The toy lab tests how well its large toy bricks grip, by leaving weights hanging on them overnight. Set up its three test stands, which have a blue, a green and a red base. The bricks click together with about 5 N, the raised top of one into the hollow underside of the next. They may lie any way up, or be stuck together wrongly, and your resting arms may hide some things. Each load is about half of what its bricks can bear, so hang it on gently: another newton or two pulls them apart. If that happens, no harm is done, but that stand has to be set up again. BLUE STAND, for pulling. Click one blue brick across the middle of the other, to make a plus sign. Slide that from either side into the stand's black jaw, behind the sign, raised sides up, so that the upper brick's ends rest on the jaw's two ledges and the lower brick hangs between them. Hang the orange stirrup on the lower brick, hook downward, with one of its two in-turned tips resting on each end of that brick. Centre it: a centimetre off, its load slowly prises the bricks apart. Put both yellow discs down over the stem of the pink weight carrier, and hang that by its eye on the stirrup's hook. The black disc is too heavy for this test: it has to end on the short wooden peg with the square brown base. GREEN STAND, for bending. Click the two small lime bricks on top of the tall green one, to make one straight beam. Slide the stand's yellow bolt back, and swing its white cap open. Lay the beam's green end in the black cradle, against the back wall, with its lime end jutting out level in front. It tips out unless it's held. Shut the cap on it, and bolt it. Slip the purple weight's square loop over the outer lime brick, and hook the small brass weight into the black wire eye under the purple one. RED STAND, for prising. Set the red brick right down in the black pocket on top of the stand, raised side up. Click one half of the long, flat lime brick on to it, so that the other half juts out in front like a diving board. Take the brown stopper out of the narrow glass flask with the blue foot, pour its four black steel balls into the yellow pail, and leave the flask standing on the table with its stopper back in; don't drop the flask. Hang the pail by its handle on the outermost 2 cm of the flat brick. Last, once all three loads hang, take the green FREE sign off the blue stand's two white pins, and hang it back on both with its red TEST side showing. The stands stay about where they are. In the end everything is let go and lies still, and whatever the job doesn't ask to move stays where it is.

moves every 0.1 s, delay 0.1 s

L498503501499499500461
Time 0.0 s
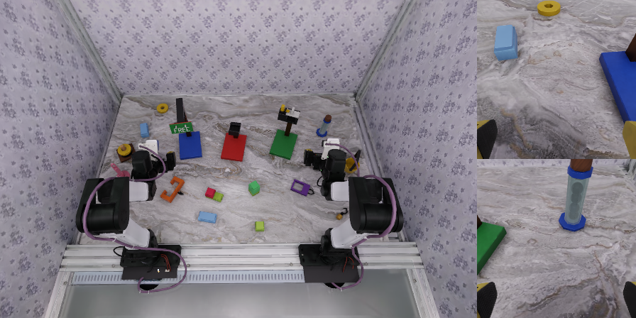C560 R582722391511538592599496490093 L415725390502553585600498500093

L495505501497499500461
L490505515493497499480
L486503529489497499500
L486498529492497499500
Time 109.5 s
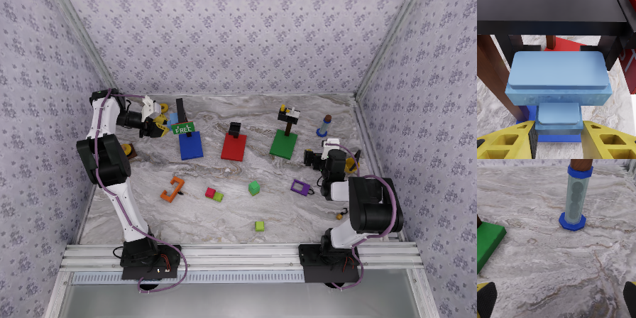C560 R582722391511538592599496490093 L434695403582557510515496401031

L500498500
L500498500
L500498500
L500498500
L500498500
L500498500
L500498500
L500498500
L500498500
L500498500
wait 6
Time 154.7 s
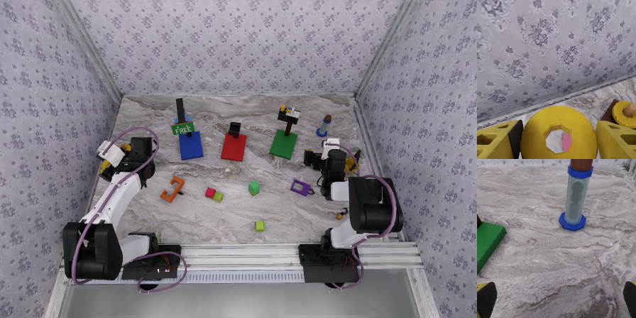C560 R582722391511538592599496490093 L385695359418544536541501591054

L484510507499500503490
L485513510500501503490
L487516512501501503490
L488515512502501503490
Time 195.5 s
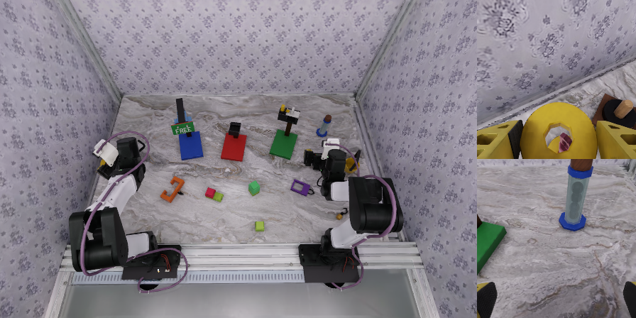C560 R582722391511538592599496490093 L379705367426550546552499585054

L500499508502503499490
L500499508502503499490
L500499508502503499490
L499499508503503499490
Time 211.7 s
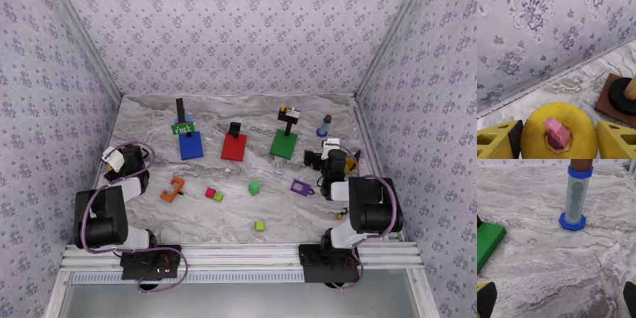C560 R582722391511538592599496490093 L379720369428552546556503583054

L499508500496499500490
L498508500497499500490
L498506500497499500490
L499507500497499500490
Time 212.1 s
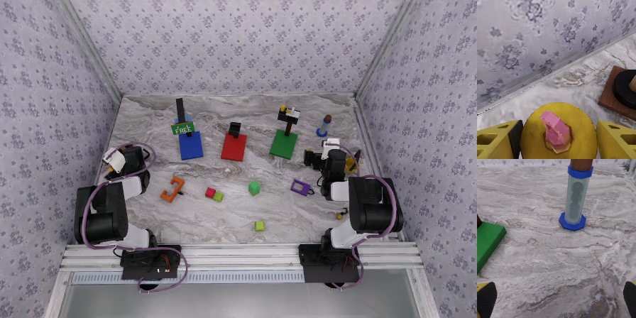C560 R582722391511538592599496490093 L379722368429554545556506583054

L499507501496499500490
L499507501497499500490
L498507500496499500490
L498506501497499500490
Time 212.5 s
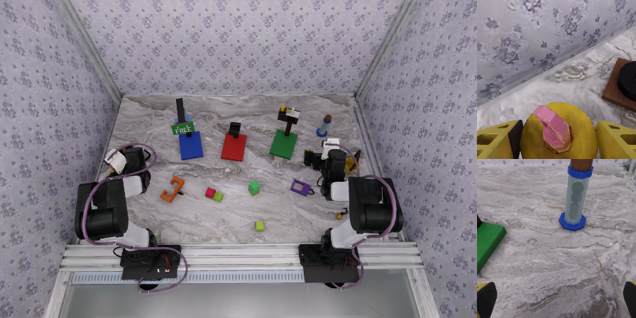C560 R582722391511538592599496490093 L379724368429556543556508582054

L499505501
L499506501497499500490
L499506501497499500490
L498505501497499500490
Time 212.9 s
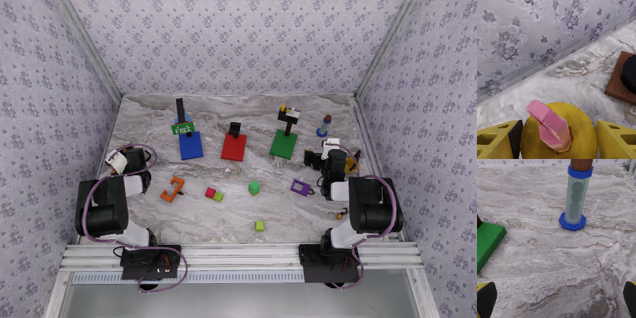C560 R582722391511538592599496490093 L379727368429557542556510582054

L499506501497499500490
L499506502497499500490
L499506501496499500490
L498506501497499500490
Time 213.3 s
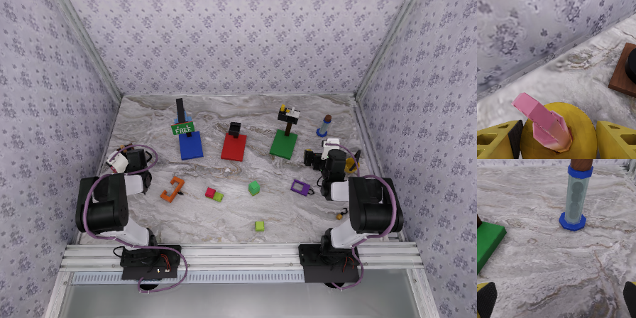C560 R582722391511538592599496490093 L379729367429559539556512582054

L498503502
L498501503
L499500503
L499499503
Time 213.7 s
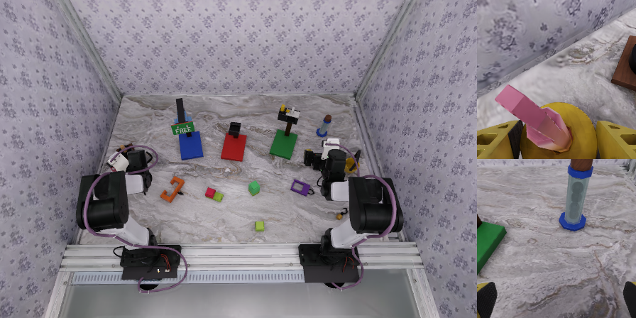C560 R582722391511538592599496490093 L379730367430560539556513582054

L499499503
L498499503
L498499503
L498499503
L499499503
L499499503
L498498503
L498498503
L498498503
L499498503
L499497503
L499497503
L498497503
L498497503
L498497503
L499498503
L499497503
L499498502
L499499501
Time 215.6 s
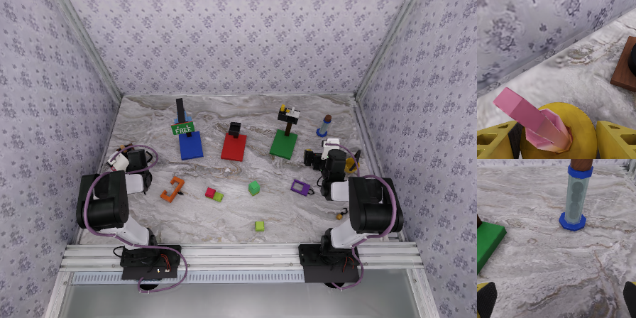C560 R582722391511538592599496490093 L379730367430559539556513582054

L499499502
L499499502
L499498502499500500526
L499498502500500500526
L499499502499500500517
L500501501497500500500
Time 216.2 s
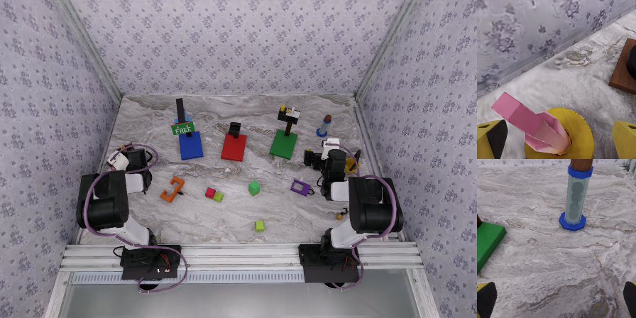C560 R582722391511538592599496490093 L379730368429559539556513582078

L500501502
hold
L500503497497500500500
L500504495
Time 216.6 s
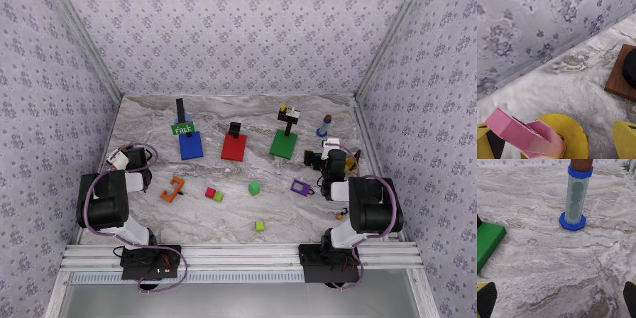C560 R582722391511538592599496490093 L378729369429559540556512582078

L500504495
L501504495
L500501494498499500500
L499498493499498501500
L511491488
L523484483
L530477482500499500500
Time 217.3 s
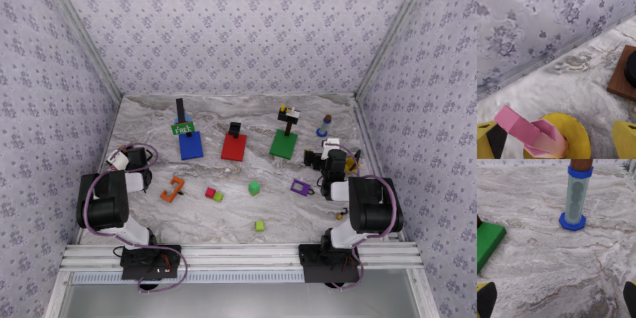C560 R582722391511538592599496490093 L380728368429558540555512582078

L530475480
L530482478497500498476
L532486479495503497476
L537492479493508495488
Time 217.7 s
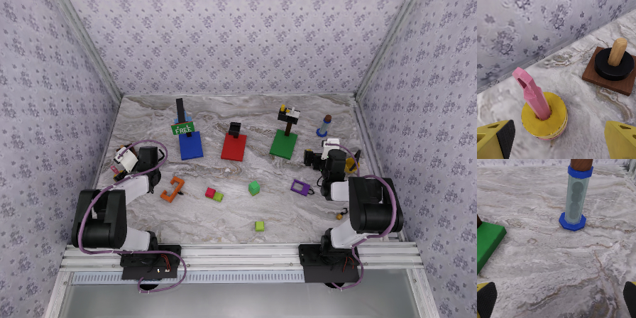C560 R582722391511538592599496490093 L392719366432557546560508580055

L540497481492511493500
L534500483492510493500
L534500480492511492500
L537499477491513492500
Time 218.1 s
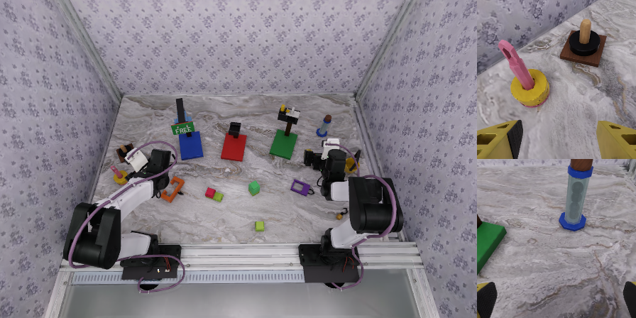C560 R582722391511538592599496490093 L403717364439561551568507573055

L529499479492511494500
L529498475492511494500
L529499471490512494500
L526499473491511495500
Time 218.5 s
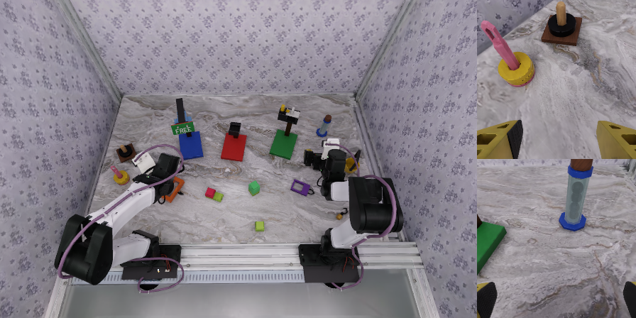C560 R582722391511538592599496490093 L414716359451566557579505561055

L523498470491511495500
L522499466490512496500
L526499460488516496500
L526499457487517496500
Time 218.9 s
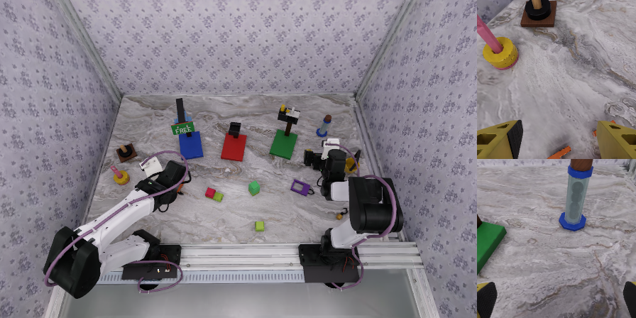C560 R582722391511538592599496490093 L422714354462570561586503550055

L524501458484519497500
L522503459483520499500
L522504463482522500500
L524505466482523500500
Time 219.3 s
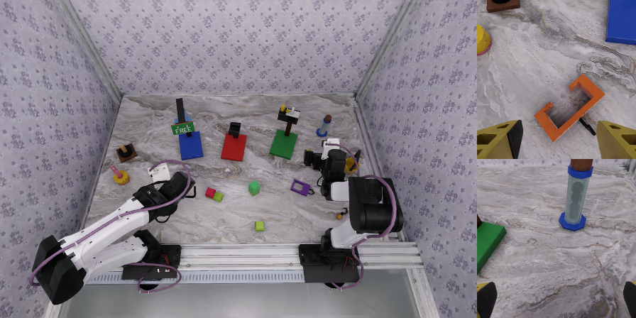C560 R582722391511538592599496490093 L434712345481577561596502527055

L530505476483523499500
L536505483485524498500
L527505487488518499500
L530506490488520499500
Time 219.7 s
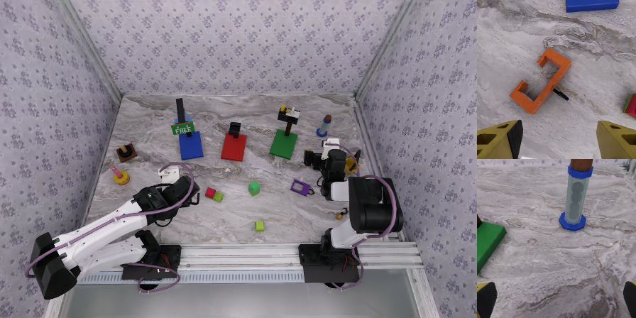C560 R582722391511538592599496490093 L442712341495582556600500509055

L537505493489522498500
L547502496490526496500
L552500497491528495500
L539499496493522495500
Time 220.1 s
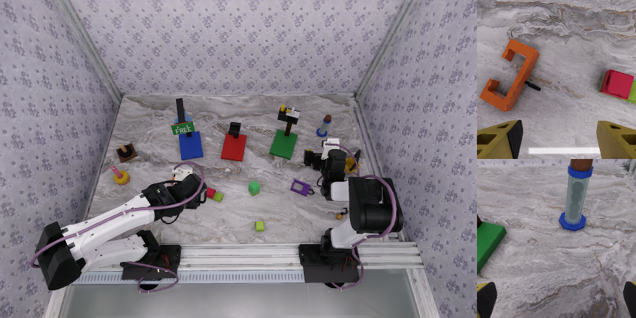C560 R582722391511538592599496490093 L454714341506588547599500487055

L536500496494521495500
L534500496495520496500
L534500496496519496500
L526503500496515497500
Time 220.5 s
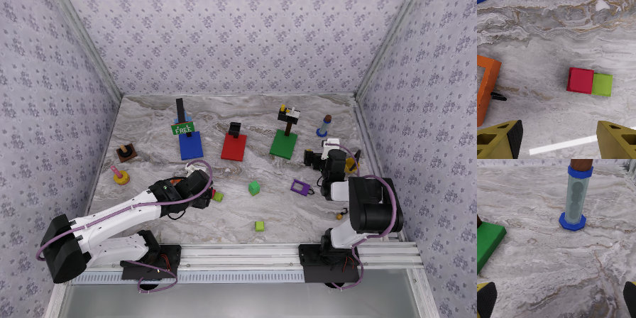C560 R582722391511538592599496490093 L462715342516589542596497472055

L518506502497511498500
L512507504497509499500
L508505503498506499500
L505506501498505499500
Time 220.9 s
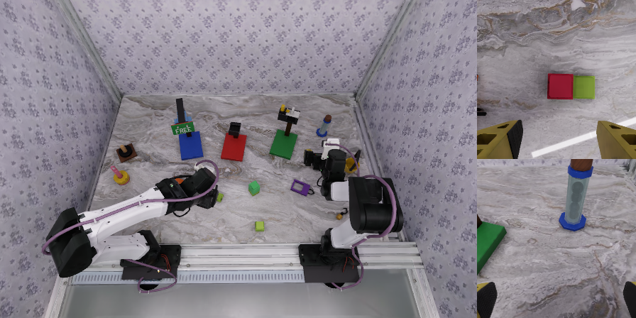C560 R582722391511538592599496490093 L466717344519590540594496465055

L503508499497504500500
L501512498496503501500
L499515497496502502500
L498516496496502502500
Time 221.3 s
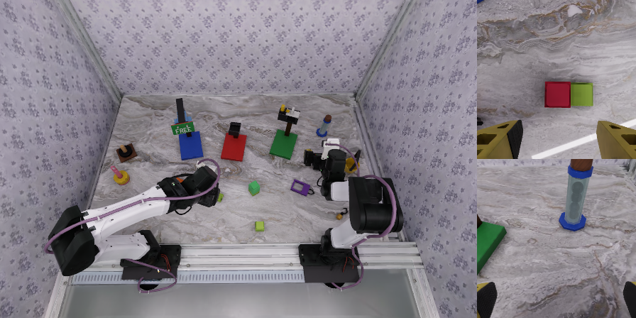C560 R582722391511538592599496490093 L467717345520589541593496464055

L497515495496502501500
L495513494496502502500
L495512494495502502500
L496511493495502502500
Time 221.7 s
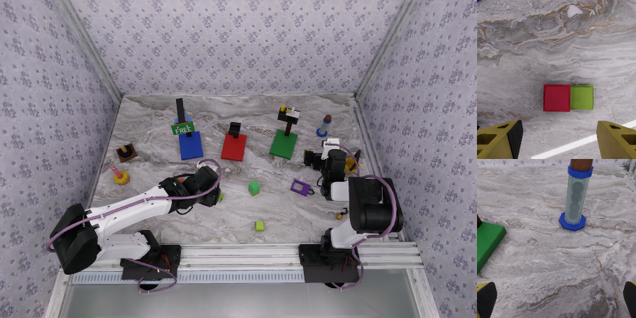C560 R582722391511538592599496490093 L468719346520589541593496464055

L496510493495502502500
L496510493496502501500
L496509493496502501500
L496509493496502501500
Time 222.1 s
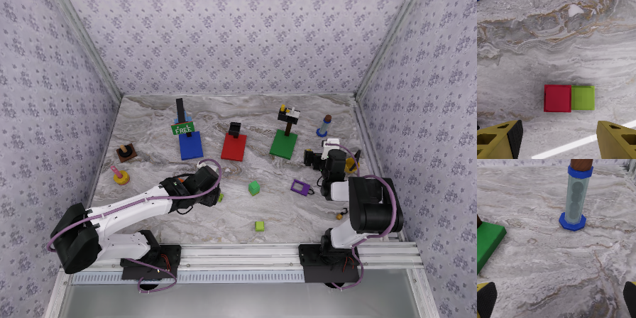C560 R582722391511538592599496490093 L468719346520589541593496464055

L496510492495502502500
L496510492495502502500
L495510492495502502500
L495509492496502502500
L496509492496502501500
L496509492495502501500
L495509492495502502500
L495509492495502502500
L495509492496502502500
L495509492496502502500
L495509492495502502500
L495509492495502502500
L495509492496502502500
L496509492496502502500
L495509492495502502500
L495509492495502502500
L495509492495502502500
L495509492496502502500
L495509492496502502500
L495509492496502502500
L495509492496502502500
L496509493496502501500
L496509493496502501500
L496508493496502502500
L496507493496502501500
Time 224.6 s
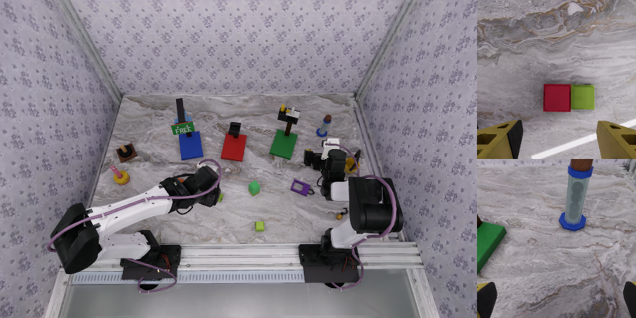C560 R582722391511538592599496490093 L468719346520589540593496464055

L496507493497502501500
L496507493497502501500
L496507493497502502500
L496506494497502501500
L497506494497502501500
L497506494497502501500
L497506494497501501500
L497506494497501501500
L496506494497501501500
L497506494497501501500
L497506494497501501500
L497506494497501501500
L497506494497501501500
L497506494497501501500
L496506494497501501500
L497505495497501501500
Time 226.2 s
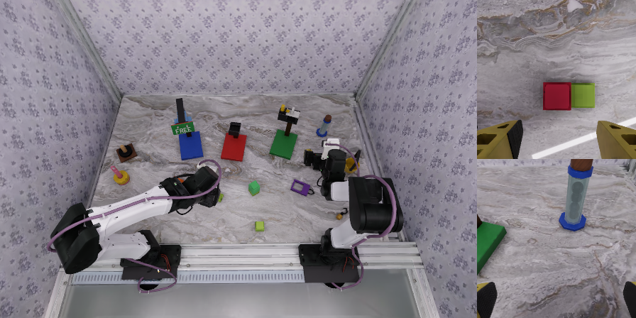C560 R582722391511538592599496490093 L467720346520590539593495463055

L497503496
L497502497
L497502498
L497502498
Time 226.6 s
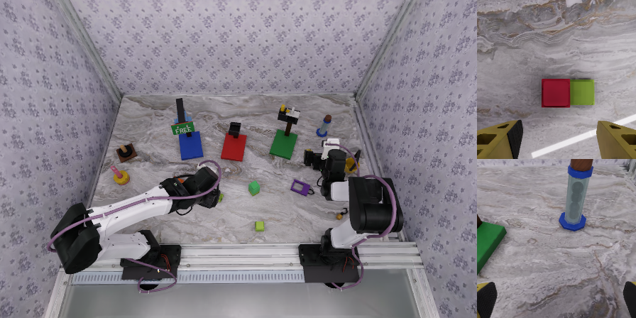C560 R582722391511538592599496490093 L467721345520590538593495463055

L497502498
L497502498
L497502498
L497502498
L497501498
L497501498
L497501498
L498501498
L498501498
L498501498
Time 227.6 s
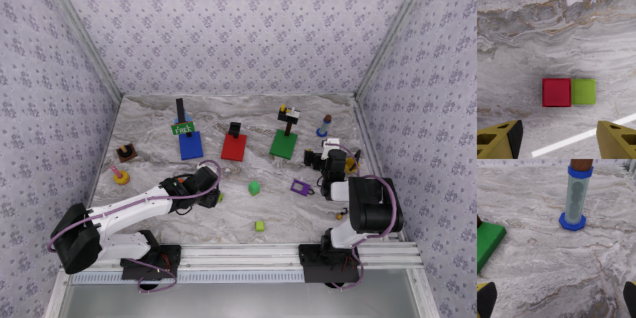C560 R582722391511538592599496490093 L467721345520591537593495463055

L498501498
L499506501
L500511504
L501513506
L504510507
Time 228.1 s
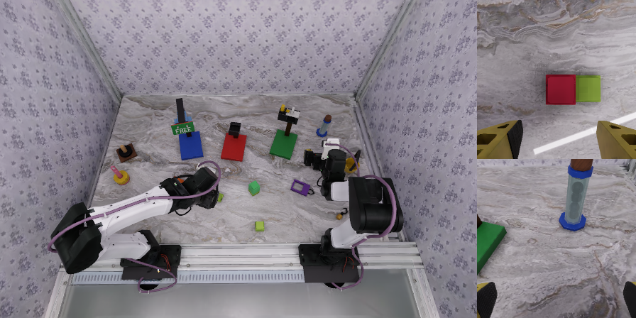C560 R582722391511538592599496490093 L465724345518592535593497463055

L507506508502500497500
L508504509503500497500
L508505509503500497500
L507506510502500497500
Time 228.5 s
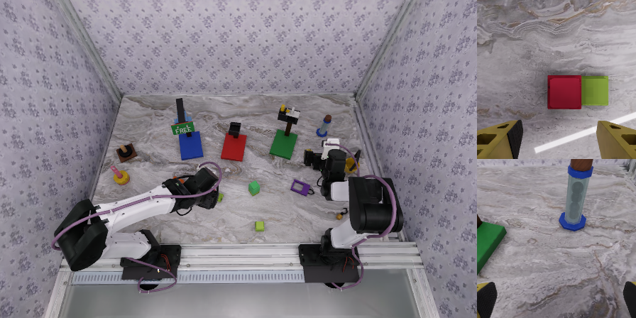C560 R582722391511538592599496490093 L466726345518592535593496463055

L507506510502500497500
L507504509502500497500
L508501507503500497500
L507499505503500498500
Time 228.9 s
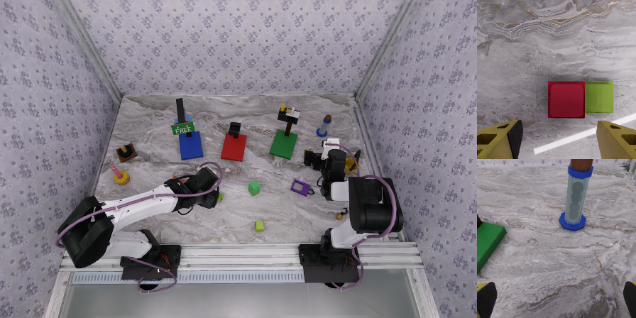C560 R582722391511538592599496490093 L466728347518592535593496463055

L506499505502500498500
L506499504
L506499504
L506498504
L506498504
L506498505
L506498504
L506498504
L506498504
L506498504
L506498504502500498500
L505498504
